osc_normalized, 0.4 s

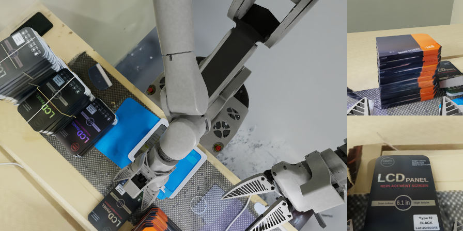R 500 59 30, 71 -3 -70, -5 -100 -1, 109. L 325 284 180, 87 -24 -43, -26 -96 0, 82. Base. Camera 318 77 702, -13 -11 -99, -66 75 0

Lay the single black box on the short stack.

[0.017, 0.002, -0.034, 0.003, 0.005, -0.003, -0.83, 0.000, 0.000, 0.000, 0.000, 0.000, 0.000, -0.40, 0.000, 0.000, 0.000]
